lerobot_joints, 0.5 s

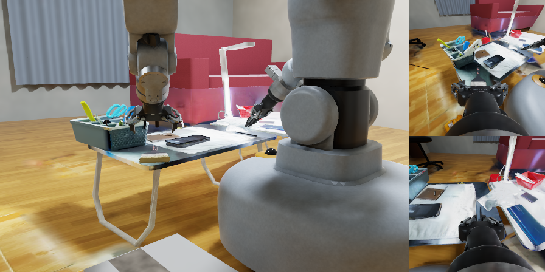R joints -35 38 -52 120 79 -3 68, 418 -146 41, 71 1 -71, 2 -100 0, 17. L joints 66 12 30 -116 -68 -18 0, 342 334 83, 64 -40 -66, -53 -85 0, 101. Camera -443 828 259, 74 -64 -20, -66 -76 0
{"right_j1.pos": -35.1, "right_j2.pos": 38.2, "right_j3.pos": -51.9, "right_j4.pos": 120.3, "right_j5.pos": 79.4, "right_j6.pos": -2.7, "right_j7.pos": 67.6, "right_grip.pos": 16, "left_j1.pos": 66.3, "left_j2.pos": 11.5, "left_j3.pos": 29.7, "left_j4.pos": -116.1, "left_j5.pos": -67.5, "left_j6.pos": -18.4, "left_j7.pos": -0.4, "left_grip.pos": 100}

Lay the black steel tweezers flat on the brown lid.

{"right_j1.pos": -35.8, "right_j2.pos": 37.7, "right_j3.pos": -52.1, "right_j4.pos": 120.2, "right_j5.pos": 79.0, "right_j6.pos": -2.0, "right_j7.pos": 67.3, "right_grip.pos": 17, "left_j1.pos": 66.3, "left_j2.pos": 11.5, "left_j3.pos": 29.7, "left_j4.pos": -116.1, "left_j5.pos": -67.5, "left_j6.pos": -18.4, "left_j7.pos": -0.4, "left_grip.pos": 100}
